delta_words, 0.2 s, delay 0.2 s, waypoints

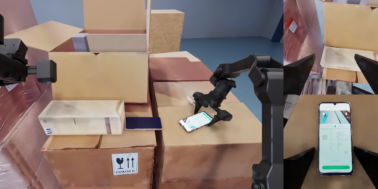R 285 497 545, -38 91 -14, -45 -5 89, 85. L -341 232 436, -9 65 75, 99 0 12, 86. Camera 514, 0 56 83, 100 0 0

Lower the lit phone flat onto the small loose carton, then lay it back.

R right 3 up 76 near 15 tipaway 1 cw 12 tipright 2 open 1 L right 0
